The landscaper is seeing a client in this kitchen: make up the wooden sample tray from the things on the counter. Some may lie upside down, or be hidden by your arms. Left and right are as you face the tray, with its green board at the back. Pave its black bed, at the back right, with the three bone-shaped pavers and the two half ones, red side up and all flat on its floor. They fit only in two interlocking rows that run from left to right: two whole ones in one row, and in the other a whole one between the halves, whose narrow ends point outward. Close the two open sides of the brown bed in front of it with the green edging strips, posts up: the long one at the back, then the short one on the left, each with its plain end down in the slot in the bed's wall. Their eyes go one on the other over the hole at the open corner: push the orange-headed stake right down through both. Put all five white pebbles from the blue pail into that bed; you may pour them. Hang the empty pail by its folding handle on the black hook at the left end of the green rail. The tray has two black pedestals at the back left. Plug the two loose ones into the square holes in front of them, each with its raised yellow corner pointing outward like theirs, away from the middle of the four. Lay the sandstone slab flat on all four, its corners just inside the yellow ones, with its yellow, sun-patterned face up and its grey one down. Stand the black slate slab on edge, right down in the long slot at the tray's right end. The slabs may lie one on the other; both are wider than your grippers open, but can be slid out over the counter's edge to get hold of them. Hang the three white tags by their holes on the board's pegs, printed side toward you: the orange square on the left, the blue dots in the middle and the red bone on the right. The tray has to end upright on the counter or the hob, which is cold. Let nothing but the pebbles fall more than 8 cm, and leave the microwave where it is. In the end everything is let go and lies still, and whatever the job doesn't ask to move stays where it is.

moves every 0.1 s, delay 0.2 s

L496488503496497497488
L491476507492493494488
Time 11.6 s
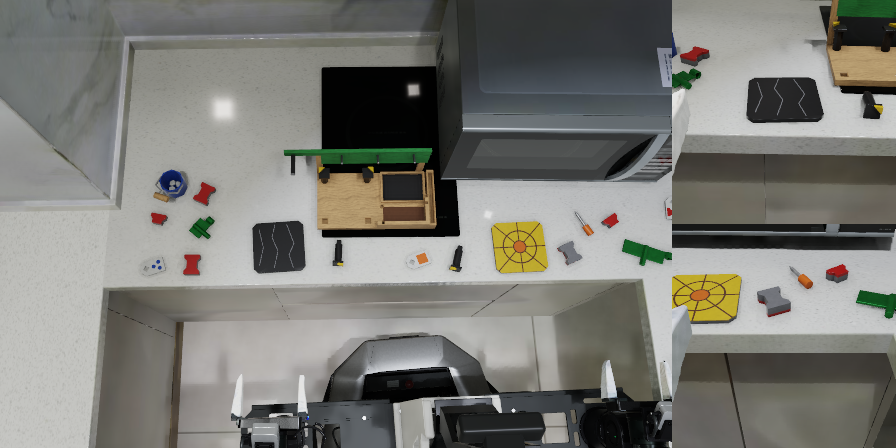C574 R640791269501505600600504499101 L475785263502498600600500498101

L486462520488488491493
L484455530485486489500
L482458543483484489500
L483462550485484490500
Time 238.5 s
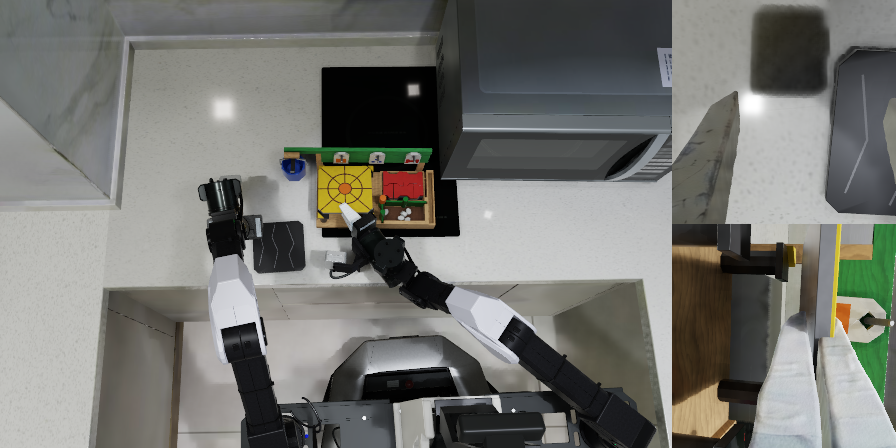C574 R506813352444516581500402519007 L452818342497593537600500508059

hold
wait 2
R499503500
R499505499
R499507499
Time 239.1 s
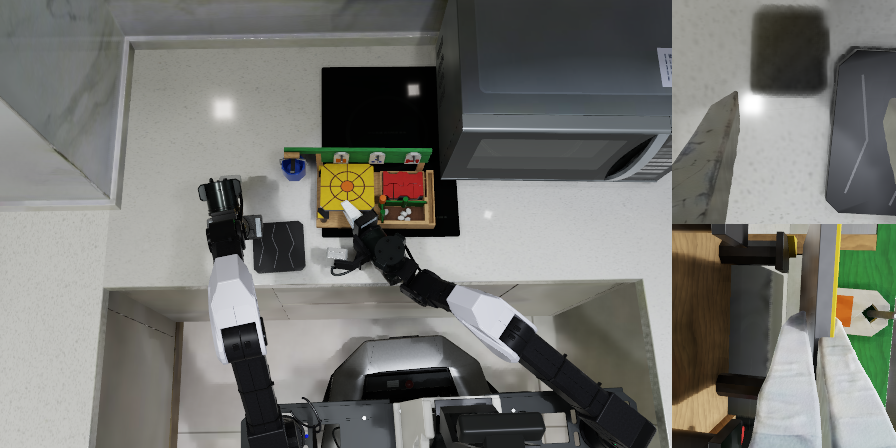C574 R506813353445516582500402519007 L452818342497593537600500508059

R499508499
R499508499
R499508499
R499507499
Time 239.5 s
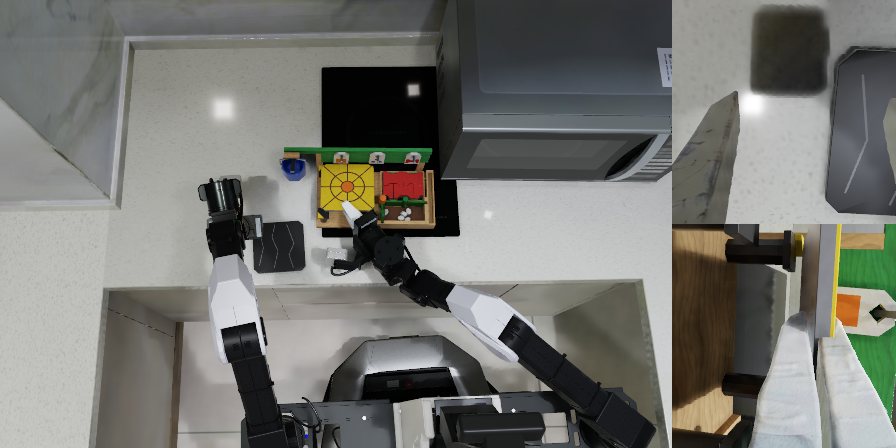C574 R507814353445516582500402519007 L452818342497593537600500508059

R499507499
R499507498
R499507498
R499506499
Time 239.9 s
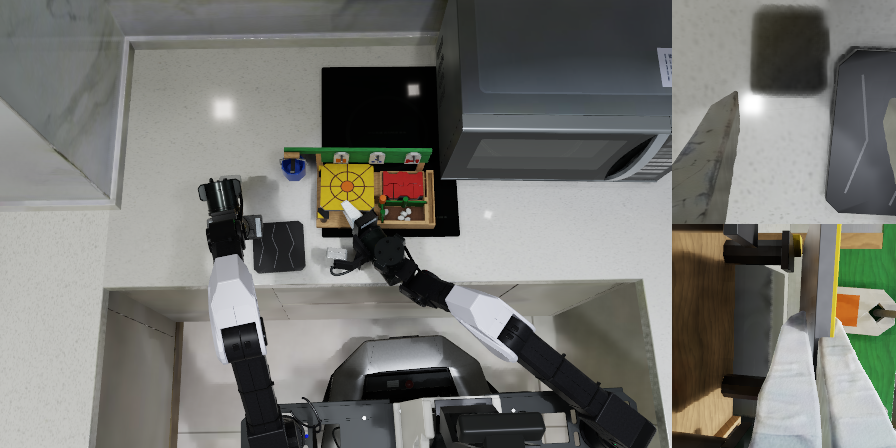C574 R506814353445515582501402518007 L452818342497593537600500508059

R499506499
R499506499
R500500500
R500500500
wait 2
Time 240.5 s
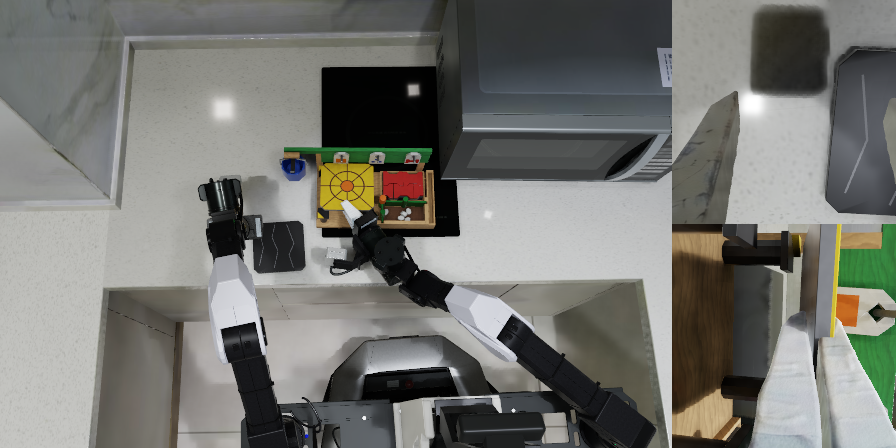C574 R506814353445514582501402518007 L452818342497593537600500508059

R499498499
R499497498
R499497498
R499496498
R500499498
R500502499
R501504500
R500504500
R500504500
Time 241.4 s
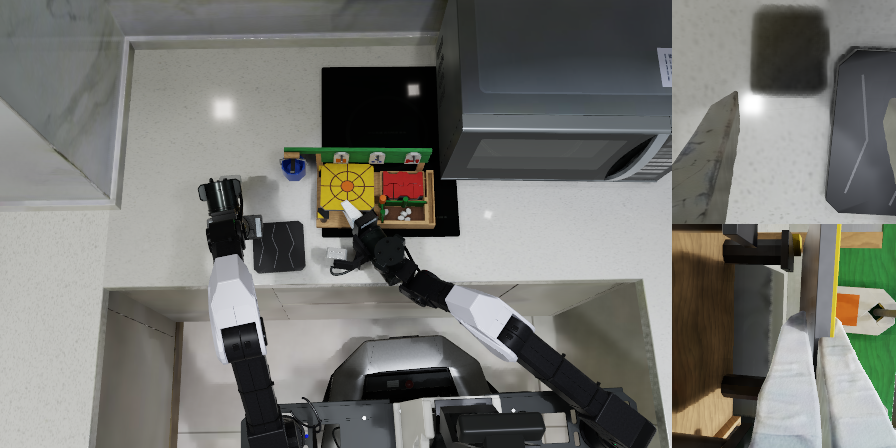C574 R506814353445514582501402518007 L452818342497593537600500508059

R500504500
R501504500
R501504500
R500504499
R500504499
R501504500
R500503499
R500503500
R500503500
R500502500
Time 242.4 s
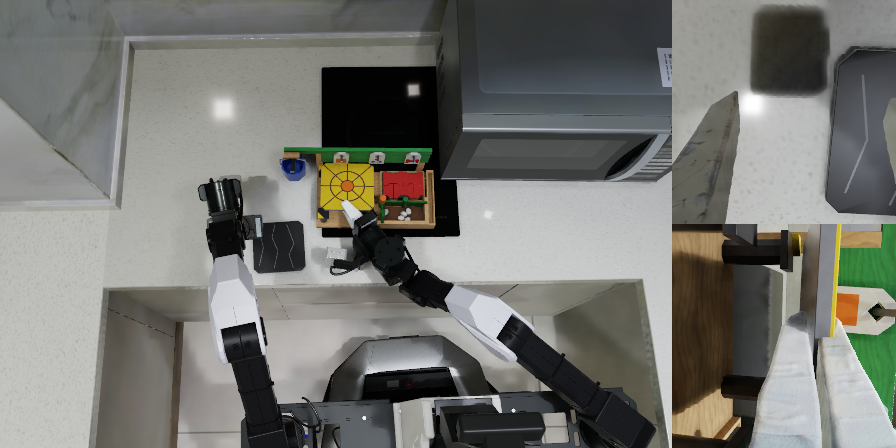C574 R506814353445514582501402517007 L452818342497593537600500508059

R500503500
R500503500
R500502500
R500502500
R500502499
R501502500
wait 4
R500498500
R500495499
R500492499
R500489500
R499489499
R498488498
R498489499
